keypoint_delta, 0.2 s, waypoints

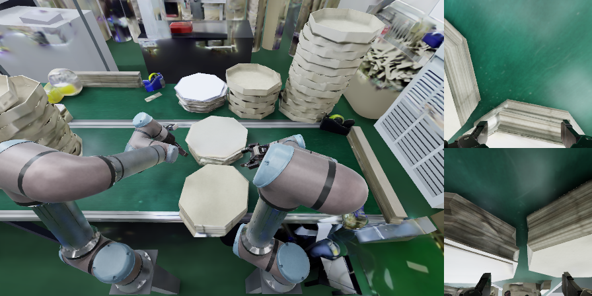R 112 834 610, -82 56 10, -12 0 -99, 85. L -208 845 668, 46 88 14, -60 19 77, 88. Camera 970, 1 77 63, 100 -1 0

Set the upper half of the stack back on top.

R510501479498498503499499494 L490505480517494504505494495
